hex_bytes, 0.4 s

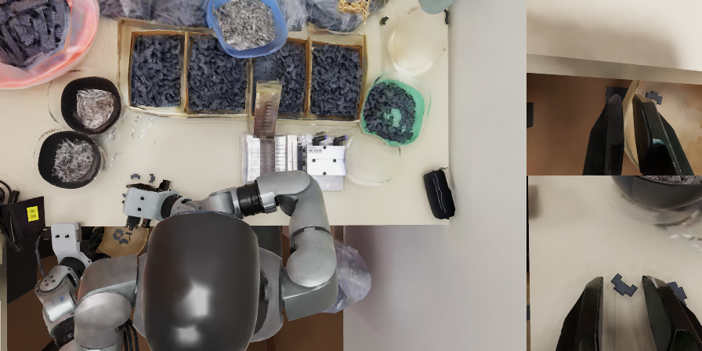R -169 845 -25, -81 54 22, 26 1 97, 26. L -250 921 -103, 23 78 58, 96 -28 0, 8. Camera 857, 12 99 2, 99 -12 0

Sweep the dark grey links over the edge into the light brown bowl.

7B978C82C8168127DAAB4800800800800800800FFF
